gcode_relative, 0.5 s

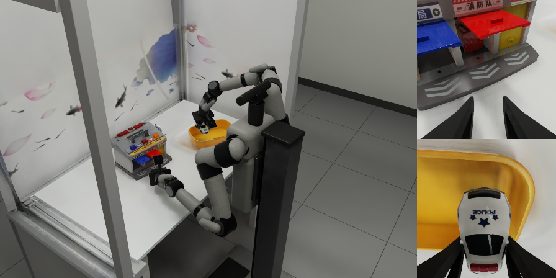R 519 -243 118, 20 -9 -98, 35 94 -2, 40. L 486 125 54, 81 -50 -31, -52 -85 -1, 30. Base. Camera -675 1100 1264, 54 -63 -56, -76 -65 0

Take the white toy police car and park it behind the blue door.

T1 G91 G1 X-24.7 Y56.8 Z12.1 A-6.5 B-0.7 C22.2 S26.7
T2 G91 G1 X-60.2 Y19.4 Z38.9 A2.7 B-5.0 C-30.6 S61.0
M100 (base) 0.0 0.0 0.1
